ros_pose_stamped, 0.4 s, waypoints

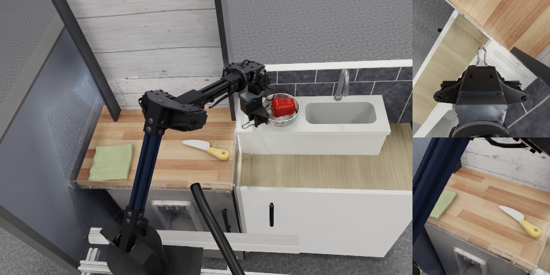R 373 -204 34, 0 1 -100, 77 64 0, 22. Camera -195 -254 715, 58 20 -79, 13 -98 -15
pose: {position: {x: 0.3726, y: -0.2042, z: 0.0342}, orientation: {x: -0.424, y: -0.906, z: -0.003, w: 0.002}}
gripper: {position: 0.0218}

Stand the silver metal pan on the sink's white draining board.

pose: {position: {x: 0.3723, y: -0.2060, z: 0.0243}, orientation: {x: -0.424, y: -0.906, z: -0.005, w: 0.001}}
gripper: {position: 0.0391}
